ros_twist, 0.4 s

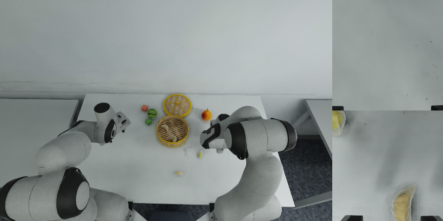R 422 -282 46, 0 0 -100, 99 11 0, 51. L 372 313 211, 0 0 -100, 72 -69 0, 78. Camera -115 1 1185, 56 3 -83, 2 -100 -2

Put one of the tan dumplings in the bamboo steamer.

right_twist: {linear: {x: 0.001, y: 0.000, z: -0.023}, angular: {x: 0.00, y: 0.00, z: 0.00}}
right_gripper: {position: 0.052}
left_twist: {linear: {x: 0.000, y: 0.000, z: 0.000}, angular: {x: 0.00, y: 0.00, z: 0.00}}
left_gripper: {position: 0.078}
